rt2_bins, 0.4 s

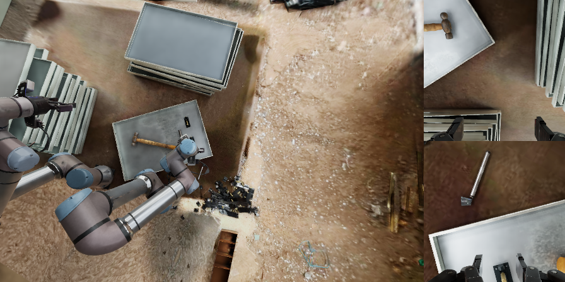R 333 -321 87, 0 0 -100, -30 95 0, 46. L 376 295 410, 45 -1 -89, 2 100 0, 88. Camera 283 -453 1211, 13 4 -99, 28 -96 0

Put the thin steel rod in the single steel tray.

0 79 101 113 127 128 90 121 128 128 128 128 128 128 0
